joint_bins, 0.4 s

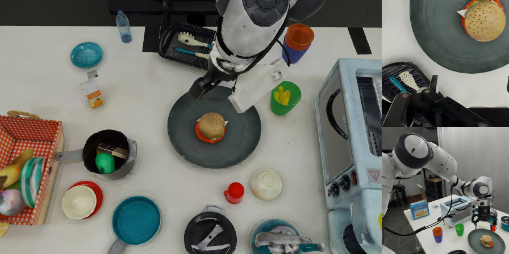R joints 39 33 -38 -104 13 118 136, 582 29 159, -22 -15 -96, 65 -76 -3, 88. Camera 1029 -25 826, -45 0 -89, 0 100 0

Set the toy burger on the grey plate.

127 128 129 129 130 127 127 255
